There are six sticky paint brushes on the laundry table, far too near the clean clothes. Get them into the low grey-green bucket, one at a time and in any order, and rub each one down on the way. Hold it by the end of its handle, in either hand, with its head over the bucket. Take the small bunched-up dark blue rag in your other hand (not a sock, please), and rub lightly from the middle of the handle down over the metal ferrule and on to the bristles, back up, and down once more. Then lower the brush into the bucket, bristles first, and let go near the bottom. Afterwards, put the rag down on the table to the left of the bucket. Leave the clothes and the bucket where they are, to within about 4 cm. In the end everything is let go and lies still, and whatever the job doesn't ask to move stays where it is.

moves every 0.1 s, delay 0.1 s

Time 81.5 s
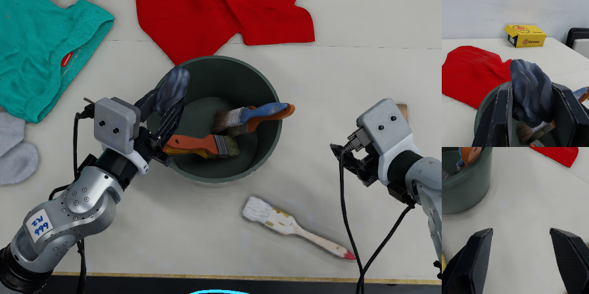C573 R550683309456562565580496559049e579663243 L486661315552511585585478451030e435675249

R525510492505513503500
R526509494506514503500
R529513493506516503500
R526513493504514502500
R529511495505516500500
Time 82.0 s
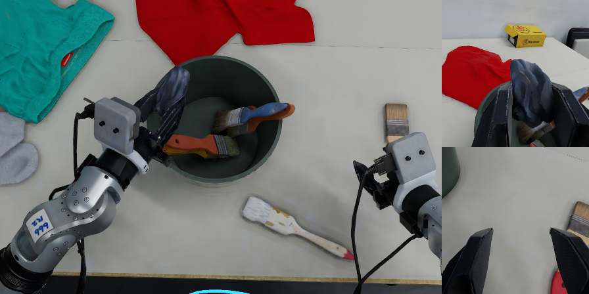C573 R561691304468557576592498540049e580670230 L486661315552511585585478451030e435675249

R530514494505517500500
R526514493504514500500
R523511495504513499500
R521510496503512499500
R519512495502512499500
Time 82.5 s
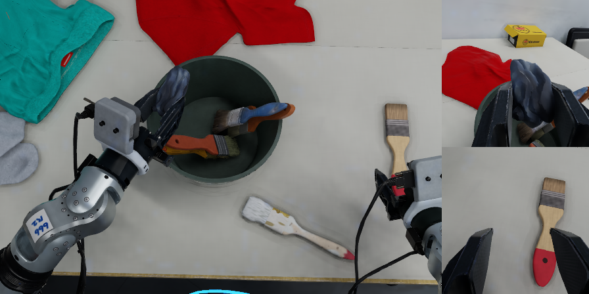C573 R571697302485552584598499518049e577676222 L486661315552511585585478451030e435675249

R517510496501510499500
R512507496501506499500
R510506496500505499500
R510506496500506499500
R510508495500506499500
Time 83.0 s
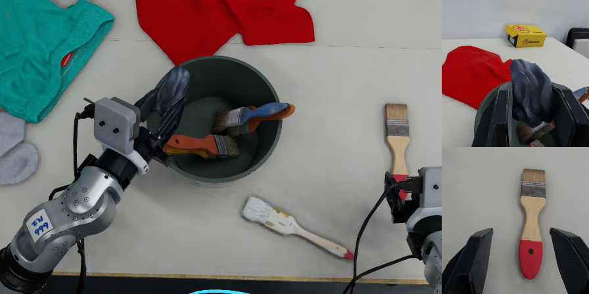C573 R576700301495549587600499506049e574679219 L486661315552511585585478451030e435675249

R510508495500506499500
R509507495500506499500
R509507496500506499500
R507505496500503498500
R504504496
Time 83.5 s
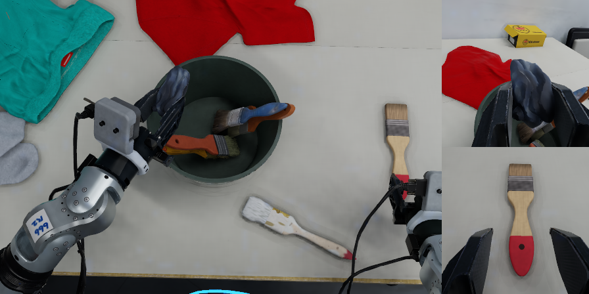C573 R579702300502548588600499498049e572681218 L486661315552511585585478451030e435675249

R502503496
R501503496
R500503496
R501503496
R500502498
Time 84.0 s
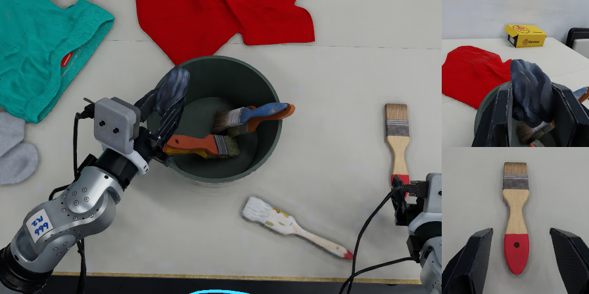C573 R580703300504548588600498497049e572681217 L486661315552511585585478451030e435675249

hold
hold
hold
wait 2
R499508500
R499516500
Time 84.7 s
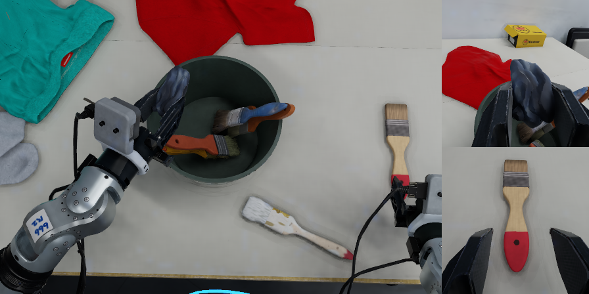C573 R580703299504549587600497497049e572681217 L486661315552511585585478451030e435675249

R499522500499500501500
R499524500
R499520500
R500518499
R500512499
